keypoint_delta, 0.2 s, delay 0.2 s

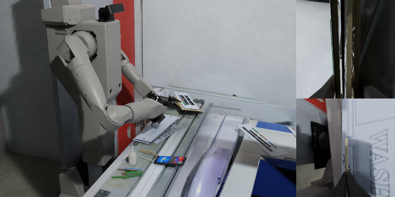R 39 843 1874, -14 76 63, 77 48 -42, 2. L 237 851 2218, 98 20 -9, -20 98 -6, 29. Camera 896, 0 34 94, 100 0 0

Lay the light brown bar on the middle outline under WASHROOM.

R497503503501500499494496503 L500500500506471502494529498
